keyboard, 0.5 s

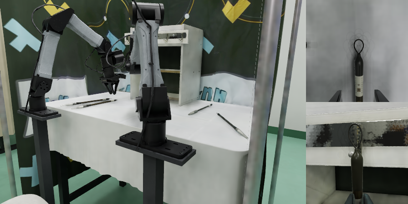R -21 -53 1062, 31 -35 88, 94 2 -33, 6. L -221 182 1149, 12 98 16, 82 -1 -57, 25. Camera 237, 0 20 98, 100 -1 0

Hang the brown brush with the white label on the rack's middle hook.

R> r1 w1 x6 L> x1
